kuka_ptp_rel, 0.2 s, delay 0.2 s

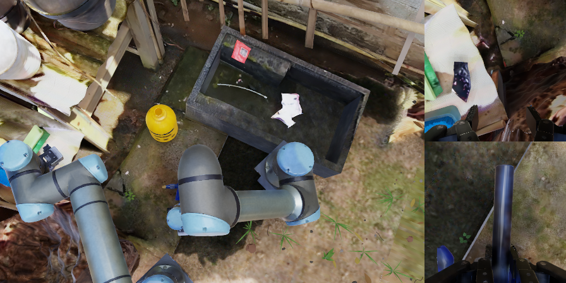R joints 143 -43 133 -178 -101 93, 172 66 99, 13 -13 -98, 63 77 -2, 24. L joints 71 -93 106 -103 -80 -108, 490 328 538, 4 18 -98, -100 1 -4, 64. Camera 23 51 1727, 17 -16 -97, -69 -72 0

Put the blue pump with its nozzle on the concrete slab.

R: PTP_REL {A1 -1.95, A2 4.17, A3 -4.94, A4 0.27, A5 0.10, A6 -1.80}
R: GRIP(0.4)
L: GRIP(64.0)
